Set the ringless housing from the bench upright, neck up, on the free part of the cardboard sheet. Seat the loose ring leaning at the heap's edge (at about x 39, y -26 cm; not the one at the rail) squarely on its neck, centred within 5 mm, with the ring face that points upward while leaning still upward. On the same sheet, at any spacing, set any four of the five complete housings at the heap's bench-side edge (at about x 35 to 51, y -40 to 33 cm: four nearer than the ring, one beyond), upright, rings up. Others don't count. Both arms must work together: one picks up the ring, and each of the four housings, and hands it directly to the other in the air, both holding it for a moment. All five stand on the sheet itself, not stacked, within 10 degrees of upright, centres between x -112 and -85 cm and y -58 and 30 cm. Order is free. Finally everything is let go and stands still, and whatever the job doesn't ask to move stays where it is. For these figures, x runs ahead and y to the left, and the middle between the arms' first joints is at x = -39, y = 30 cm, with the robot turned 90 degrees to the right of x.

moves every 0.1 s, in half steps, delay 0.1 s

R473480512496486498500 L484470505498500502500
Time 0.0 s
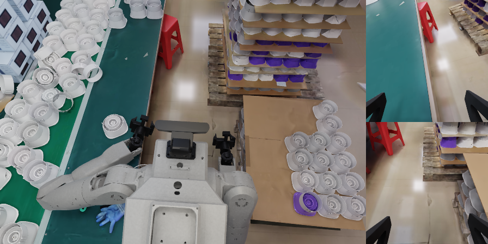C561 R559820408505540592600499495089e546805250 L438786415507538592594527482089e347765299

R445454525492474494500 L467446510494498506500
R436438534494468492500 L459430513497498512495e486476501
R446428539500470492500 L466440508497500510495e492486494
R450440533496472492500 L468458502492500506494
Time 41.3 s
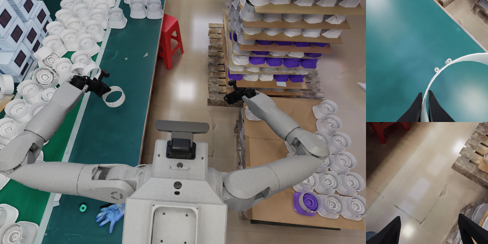C561 R565794462462577552583505555066e638734340 L393759448542580543570501429007e333707323

R440476468502482502494 L572508496500520500494
R440476468502482500494 L574510495500520500494
R440476466502482500500 L572512496498520502494
R440474466502482500500 L572512496498520502494
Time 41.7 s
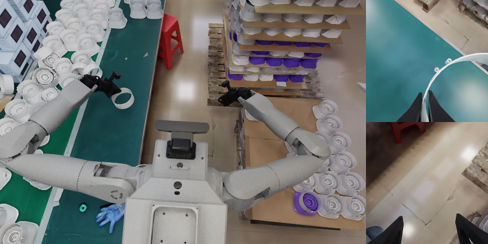C561 R553788456455575548576505565060e638732340 L407761447548580536559501419007e336697331

R438474466502480500500 L574510497500520502494
R438476468500480500500 L574512495500520500494
R438476468500482500493 L572516494498520502494e531446556
R434474468502482502493 L574516493498520502494e538444558
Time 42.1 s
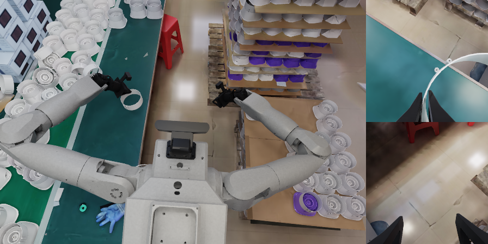C561 R544783450449575542568504573058e638731341 L421762446552580529548501412007e341688341

R430474466502480502500 L574512497500522502494
R432474466502480502500 L576508497500522500494
R432472466502480500500 L574516495498520500494
R434474466502480500500e489482525 L570518494498518500494e550452559
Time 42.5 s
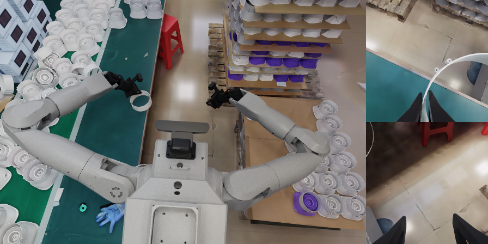C561 R531778443443574536558504581054e637730345 L437764446556580522534502406007e348680352

R432474466502480502494e488480529 L570518494498520502494e558446561
R432468470504480502494 L574510497500522504494
R432464472504480502500 L578502501502522500494
R430468468504480502500 L574510499500520500494
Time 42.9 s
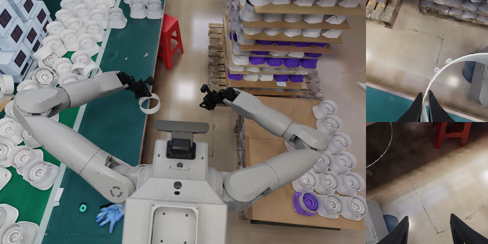C561 R519773436439573529547504588048e635727349 L452765444558580513520502402007e358673363

R430470466504480502500 L566522494498518502494e570460558
R434472464502480502500 L568520496498518500494e578454557
R434472466502480502494 L576512497500522502494e584454559
R434472466502480500494e476478540 L584502503504522502494
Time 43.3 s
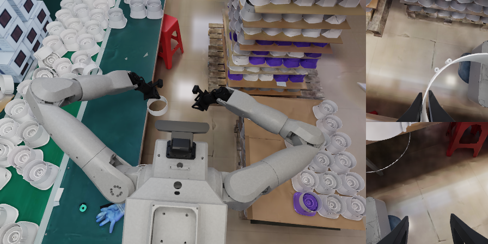C561 R507768430434572522535503594046e631726355 L464769443559580505508500400007e370668373

R434474466502480500500e476474540 L578508499502520502494
R432466466504480502500 L554514497498514500494e566476538
R430466466504480502500 L530516498498510500494e562470526
R436472466502480502500 L522508503500508502494
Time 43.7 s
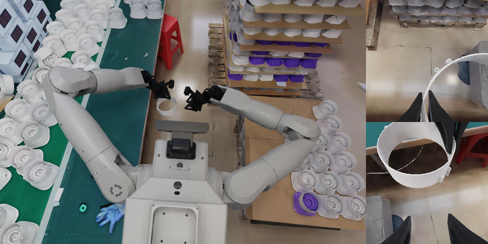C561 R495762423432572515523502597042e627723361 L475773441559581498497499400007e382663380

R457482479502486502500 L524490507502506500494
R465486484502490500494 L510492507e530474504
R467488484502490500494e483480521 L496500504e530470500
R467486482502490502500e483478521 L496496504
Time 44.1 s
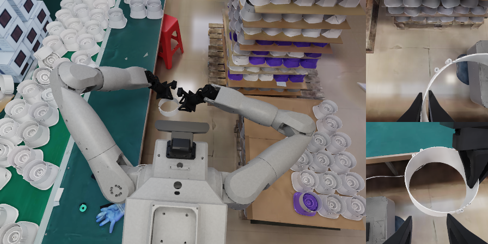C561 R488759420431571510516501599036e623721366 L477773441558581496495499400007e388660382

R467484482502490502500 L510484507
R473488486502492502500 L504488506
R479494487500494500500 L500494506e526474498
R481494489 L498496504e532470500
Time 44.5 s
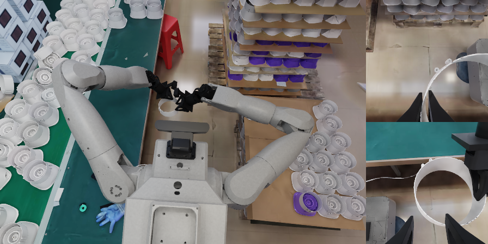C561 R483757418430571507511501599036e621719369 L478772441560580496495499400007e391657383

R481492489500494500500 L500494504
R481494489502494500500 L510488505
R483494489502494500500 L502492506
R488498493 L498496506e522480499
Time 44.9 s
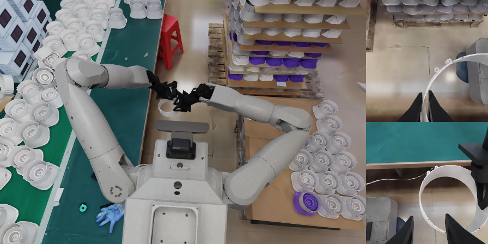C561 R481756416429571505508501600036e620718370 L479772441558581496494500400007e395654383

R492498496 L498496506e522480499
R496500498e498490504 L500494506
R496500498 L508488506
R496498498 L500492506
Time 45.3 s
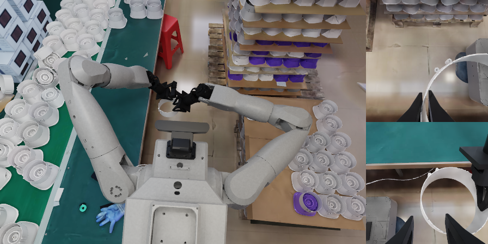C561 R480756416430571505508500600036e619717371 L479772441559581496494499400007e397653383

R494500496 L498496504
R494500496 L498498504
R494500496 L498498504
R496500496
R496500496
R496500498
R496500498
R496500498
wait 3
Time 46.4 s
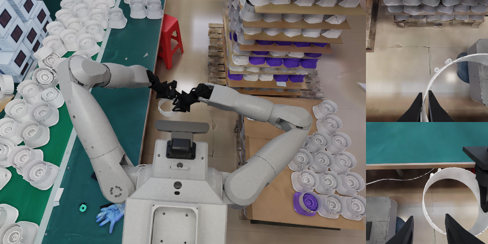C561 R480755415430571505507500600036e618717372 L479771442559581496494500400007e397652383

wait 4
R474516500494500496500
R452530497490500493500
R454526495492498494500
R461528490492498494500
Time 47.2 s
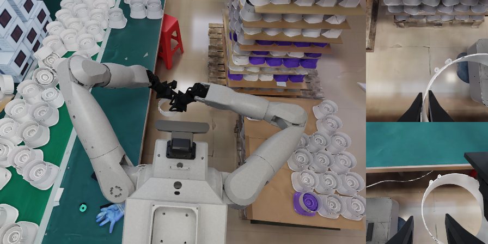C561 R472758415431572502507503600036e613718376 L479771442559581496494500400007e397652383

R472530496492500494500
R480528503494502494500
R484526499
R490524495e490498507
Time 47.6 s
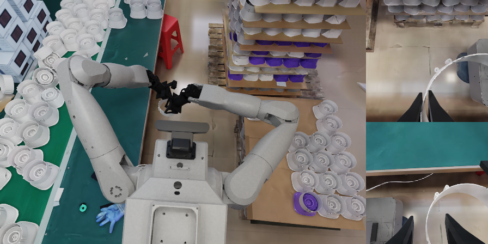C561 R468762415433574499507507600036e608719380 L479771442559581496494500400007e397652383

R494524496e494498504
R498514500
R496504506
R498508504
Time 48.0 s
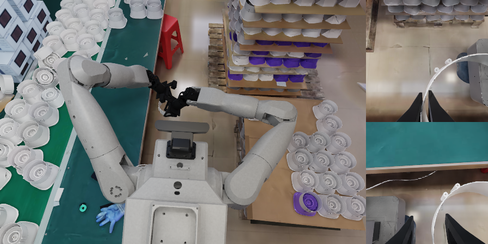C561 R468767414434575498507509599036e607720381 L479771442559581496494500400007e397652383

R498516502
R498516502
R500516500
R500510500
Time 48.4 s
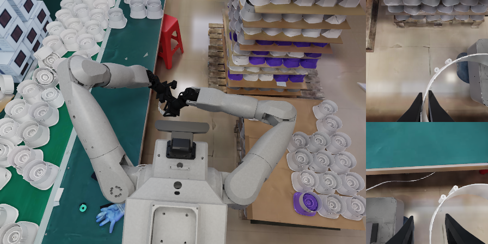C561 R467769414434575498507508599036e607721381 L479771442559581496494500400007e397652383

hold
R500502502502500500463
R500502502502500500463
R502500502500500500478
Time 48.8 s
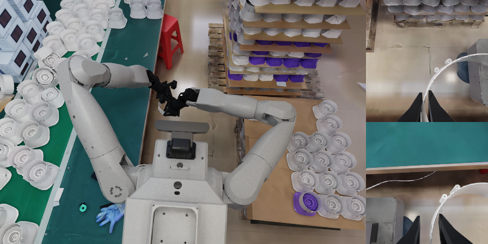C561 R467769415434575500508506600010e607721381 L479771442559581496494500400007e397652383

R502500498498500500491
R502502498498500500491
R502502498498500500491
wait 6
L500500500502500500530
L500500500502500500530
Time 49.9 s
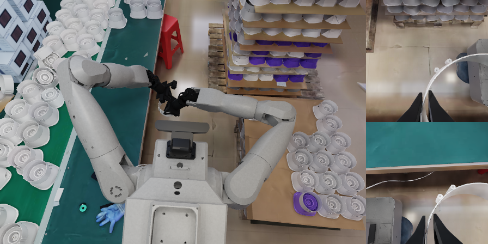C561 R467769415433575500507507599009e607721381 L479771442559581497494501400013e397652383

L500500498500500500523
L502500494498502500505
L500502492
L500502492
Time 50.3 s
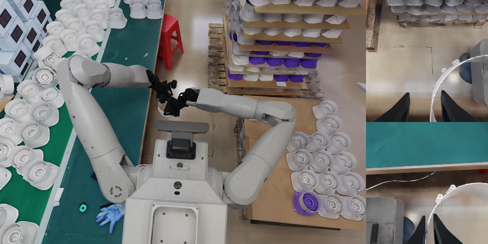C561 R467770414433574498507508599009e607722380 L479771443559581499495502400035e396651381

L502502492
L502500492
L502500494
R506514502502506500491 L492472494498494500500
R514530501502512500491 L482444495498488498500
R512528493498508500491 L482446499500490498500
R540520494496510500491 L466458500500490498500
R562510498500516500491 L448470495498488500500e468478462
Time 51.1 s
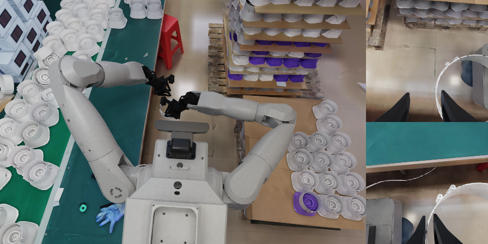C561 R470775413434575503513507599009e610725377 L475761445560580505503503400035e392647376

R578508499500520500491 L435470492498486500500e461478456
R583510507500522500491e564520436 L433464492500486498500
R578514505500520500491e558522436 L439464488500488496500
R576520501498518500491 L439472482500488498500
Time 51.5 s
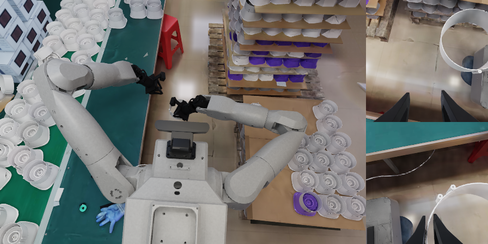C561 R484775415434574514526505596009e621726367 L461756445559580511514503401035e384644367

R575520509498520500491 L436482474498486498500
R575518521500522500491 L438484466498484498500
R572516524500520500491 L440486466500484498500
R570516528500520500491 L442490461500486498500e442504435
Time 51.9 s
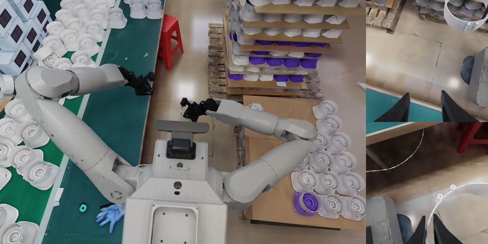C561 R499779418438575522539505592009e629728357 L447753440558580517526503403035e375642356

R566516534502522500491 L443492459500486496500e440508434
R564516536502522500491 L445496457500486496500
R565518540500520502491 L445498455500486498500
R567518542500520502491e518514465 L447496455500488498500
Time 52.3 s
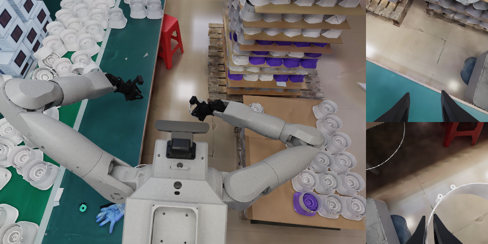C561 R510782424441575531551504586009e634729350 L434754433556579525537502407035e365642344

R567518544500520500491e516514467 L449494457500488496500
R565524540500520500491 L449494459502488498500
R564526538500520500491 L449496455502488498500
R563520540500520500491 L451494457500488498500e468508428
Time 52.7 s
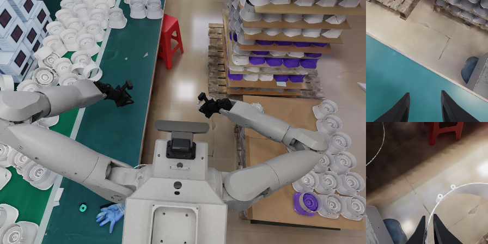C561 R523786433446574540562503579009e637730344 L421754424553579530547502412035e359642331

R565520540500520500491 L451494459500488496500e472508430
R565518542502520500491 L449494459502488496500
R565518542500520500491 L449498457502488498500
R565518542500520500491 L452492461502490498500
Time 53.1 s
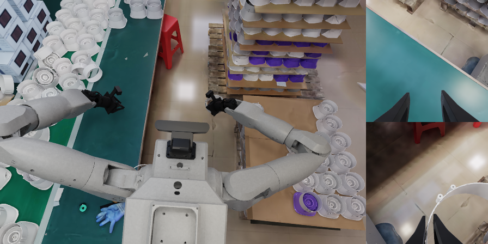C561 R535790440452575546572503570009e638731341 L408755416551578536557501418035e356642318

R565516544502520502491 L450492461502490498500
R563516540502520502491 L448494461502488500500
R567518542500520500491 L449496457500488500500
R565518542500520500491 L451496457500488498500e505490444
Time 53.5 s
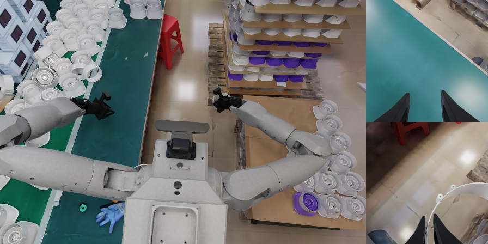C561 R547793449458574553580503560009e639731339 L396755409547578542565502424035e356640307

R563516542502520500491 L451496459502488498500e505492444
R563516540502520500491 L453496457502488498500
R565518540502520500491e498518494 L455498453500488498500
R565518542502520500491e498520494 L451496455500488500500
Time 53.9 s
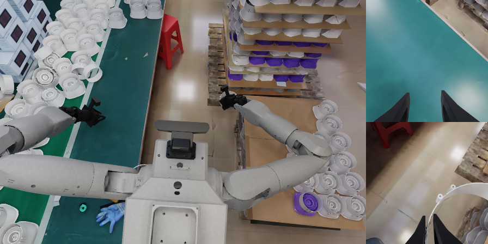C561 R559795457466573559588501548009e639732338 L385756400543577547573502431035e358637297

R564526538500520502491 L451496455502488500500
R562532534498518500491 L455498451502486498500
R560524536500518500491 L455500451500486498500
R557520541502520500491 L457498451500488498500
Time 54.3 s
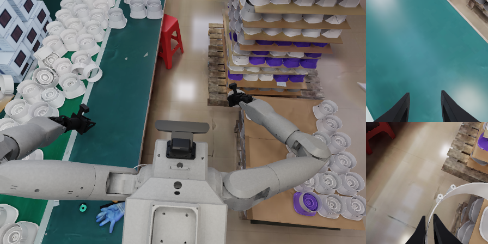C561 R573800465475573563593500536009e639735338 L373757390537577552580502440035e362634290

R555516543502520502491 L457498451500488498500
R555518541500518502491 L457500449500486498500
R557518541502518502491 L459500448502486498500
R559518543502520500491 L459502446500484500500e518494459
